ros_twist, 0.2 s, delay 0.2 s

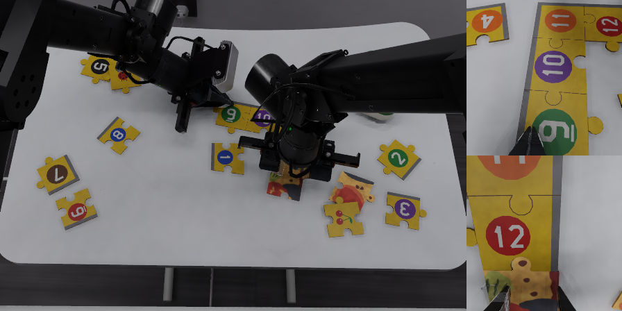R 281 -96 20, 1 -4 -100, -21 -98 3, 32. L 411 10 12, -8 -77 -63, -99 14 -5, 0. Camera -12 10 711, 42 -2 -91, 0 -100 2

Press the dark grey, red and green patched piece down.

right_twist: {linear: {x: -0.003, y: -0.003, z: -0.026}, angular: {x: 0.00, y: 0.00, z: 0.00}}
right_gripper: {position: 0.000}
left_twist: {linear: {x: 0.000, y: 0.000, z: 0.000}, angular: {x: 0.00, y: 0.00, z: 0.00}}
left_gripper: {position: 0.000}
